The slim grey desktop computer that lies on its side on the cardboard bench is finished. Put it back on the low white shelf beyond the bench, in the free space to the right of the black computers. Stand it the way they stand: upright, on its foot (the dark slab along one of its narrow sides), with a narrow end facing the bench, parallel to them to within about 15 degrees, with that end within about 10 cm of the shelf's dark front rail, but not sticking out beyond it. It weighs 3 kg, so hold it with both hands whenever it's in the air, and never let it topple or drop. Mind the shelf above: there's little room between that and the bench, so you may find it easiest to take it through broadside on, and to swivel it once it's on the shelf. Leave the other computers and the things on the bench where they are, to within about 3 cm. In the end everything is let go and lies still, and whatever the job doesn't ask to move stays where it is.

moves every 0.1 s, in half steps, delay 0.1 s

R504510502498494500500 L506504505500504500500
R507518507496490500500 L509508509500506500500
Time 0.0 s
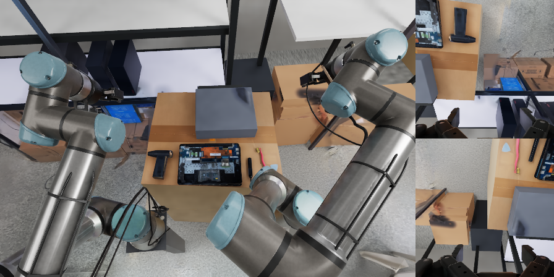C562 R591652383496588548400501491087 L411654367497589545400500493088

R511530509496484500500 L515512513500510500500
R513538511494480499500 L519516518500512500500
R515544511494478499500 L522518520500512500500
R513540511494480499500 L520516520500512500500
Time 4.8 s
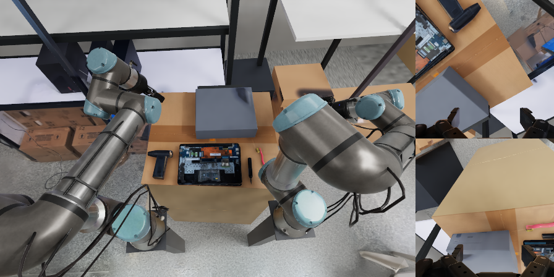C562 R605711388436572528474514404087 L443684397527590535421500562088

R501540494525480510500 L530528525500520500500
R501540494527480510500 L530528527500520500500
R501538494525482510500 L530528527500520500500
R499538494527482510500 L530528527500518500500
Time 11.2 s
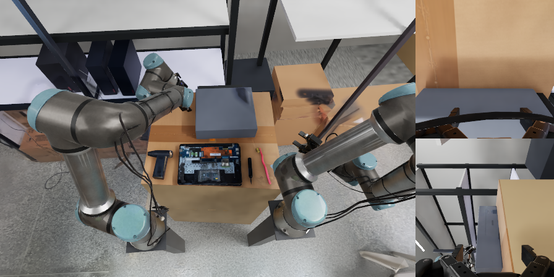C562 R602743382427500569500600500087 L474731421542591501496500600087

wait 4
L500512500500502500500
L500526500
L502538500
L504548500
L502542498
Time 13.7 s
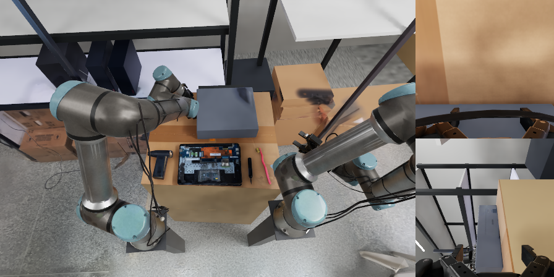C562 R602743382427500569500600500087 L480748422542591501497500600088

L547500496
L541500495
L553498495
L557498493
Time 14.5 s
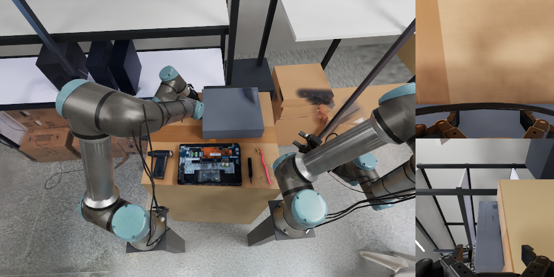C562 R602743382427500569500600500087 L487748421542591501497500600088

L553496495
L549498494
L539498495
L545498496
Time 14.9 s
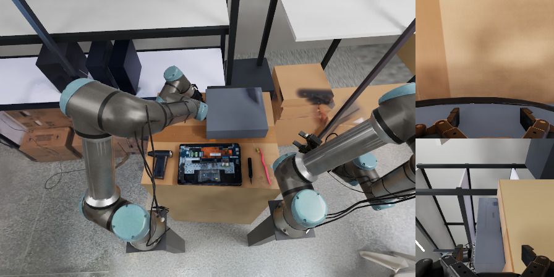C562 R602743382427500569500600500087 L492748421542591501497500600088

L557498495
L551498494
L547498494
L545500496
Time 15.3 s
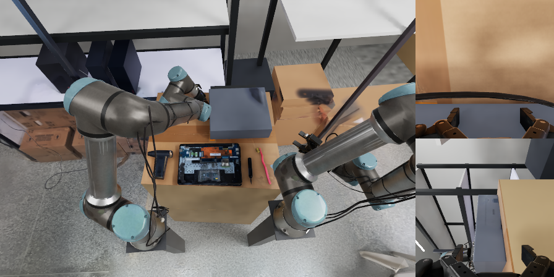C562 R602743382427500569500600500087 L497748420542591501497500600088

L537500495
L539500495
L545500496
L545500496
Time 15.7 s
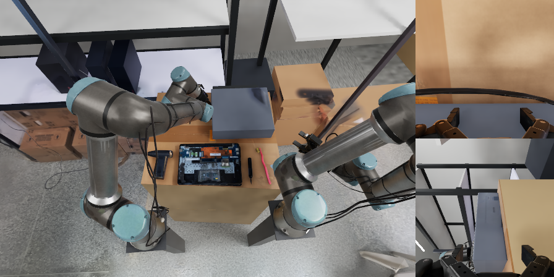C562 R602743382427500569500600500087 L499748420542591501497500600088

L553500495
L549500494
L539498495
L551498494
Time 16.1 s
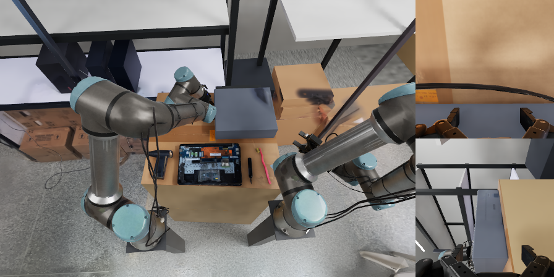C562 R602743382427500569500600500087 L503748420542591501497500600088

L553498495
L541498495
L539498495
L537498495
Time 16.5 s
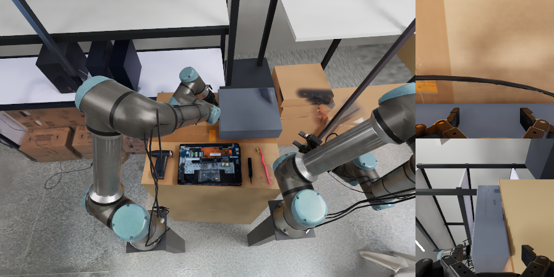C562 R602743382427500569500600500087 L509748419542591501497500600088

L541498495
L543498496
L541498495
L547496496
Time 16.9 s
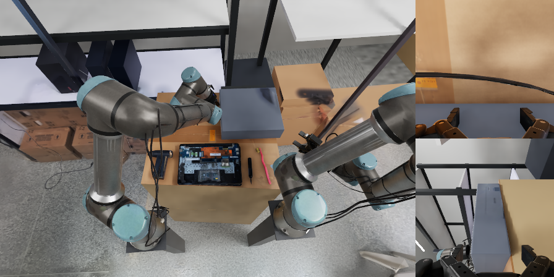C562 R602743382427500569500600500087 L511748419542591501497500600088

L545496496
L549496494
L545496496
L534498497
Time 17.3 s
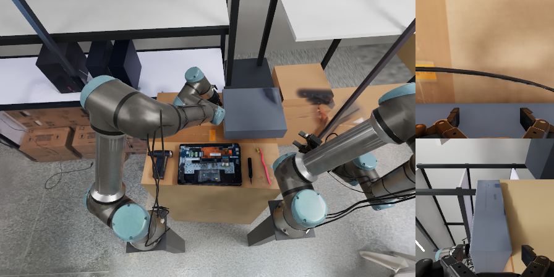C562 R602743382427500569500600500087 L515748419542591501497500600088

L526498496
L522500498
L520500498
L516500497
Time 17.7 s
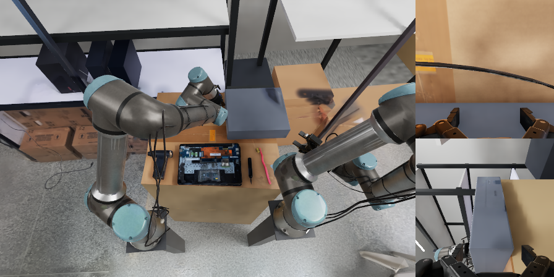C562 R602743382427500569500600500087 L518748418542591501497500600088

L518500498
L516498497
L514498497
L514498497
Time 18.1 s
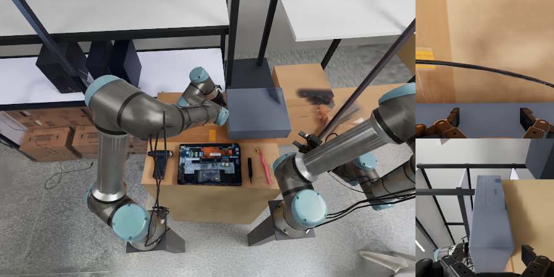C562 R602743382427500569500600500087 L519748418542591501497500600088

L512498497
L512500497
L512500497
L512500497
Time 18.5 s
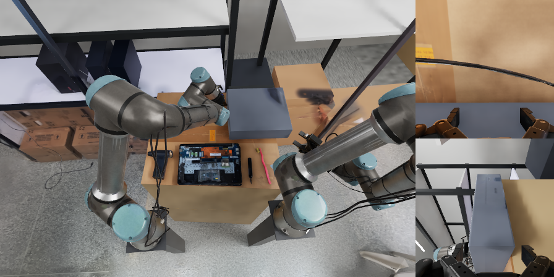C562 R602743382427500569500600500087 L520747418542591501497500600088

L512498497
L512498497
L510498497
L510498499
